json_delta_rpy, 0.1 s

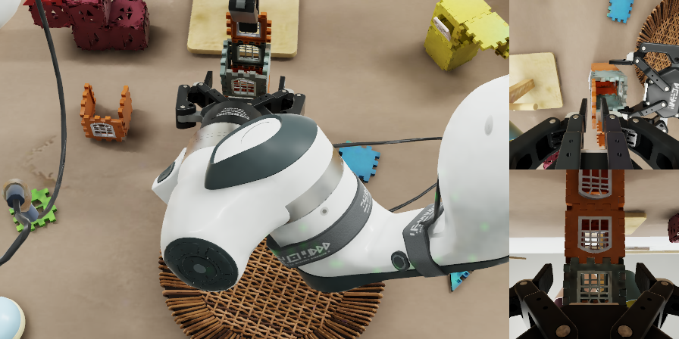R 564 35 112, 91 -7 -41, 7 100 -1, 87. L 594 32 195, -2 0 -100, -100 9 2, 19. Camera -7 2 867, 50 2 -86, 4 -100 0

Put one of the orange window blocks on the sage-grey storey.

{"right": {"position": {"x": 0.3, "y": 0.0, "z": 0.0}}, "left": {"grip": 0.23}}
